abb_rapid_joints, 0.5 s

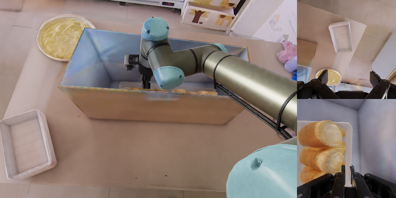R joints 94 -61 96 -126 -91 110, 615 -127 58, 2 -1 -100, 97 -25 2, 12. L joints 72 -126 113 -104 -82 -15, 379 364 422, 47 1 -88, -1 100 0, 88. Camera 255 38 745, 37 -21 -90, -24 -96 13
T_ROB_R: MoveAbsJ [94.3,-60.9,96.2,-126.0,-90.6,109.7], vmax, fine, tool0;
T_ROB_R: g_MoveTo 11.6;
T_ROB_L: MoveAbsJ [72.1,-125.5,112.7,-104.5,-81.8,-15.5], vmax, fine, tool0;
T_ROB_L: g_MoveTo 87.6;

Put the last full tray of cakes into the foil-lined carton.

T_ROB_R: MoveAbsJ [94.4,-65.4,92.3,-117.5,-90.7,109.9], vmax, fine, tool0;
T_ROB_R: g_MoveTo 11.4;
